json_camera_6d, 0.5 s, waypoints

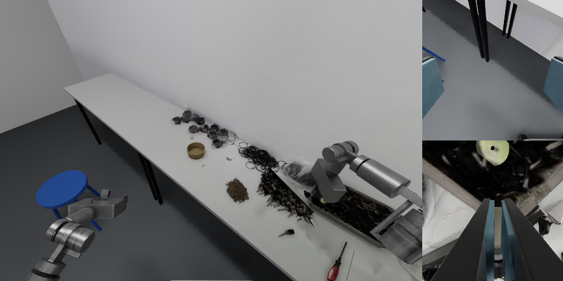R 457 234 794, 1 74 68, -5 68 -73, 4. L -398 242 752, -1 4 100, 100 0 1, 82. Base. Camera 788, 0 -75 -66
{"right": {"position": [0.457, 0.234, 0.794], "rotation": [0.999, 0.030, -0.042, -0.051, 0.676, -0.735], "gripper": 0.004}, "left": {"position": [-0.398, 0.242, 0.752], "rotation": [0.000, -0.999, 0.039, 1.000, 0.001, 0.006], "gripper": 0.082}, "base": [0.000, 0.000, 0.000]}

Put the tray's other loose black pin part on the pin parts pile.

{"right": {"position": [0.397, 0.237, 0.802], "rotation": [0.952, 0.204, -0.229, -0.306, 0.638, -0.706], "gripper": 0.000}, "left": {"position": [-0.398, 0.242, 0.752], "rotation": [0.000, -0.999, 0.040, 1.000, 0.000, 0.006], "gripper": 0.082}, "base": [0.000, 0.000, 0.000]}
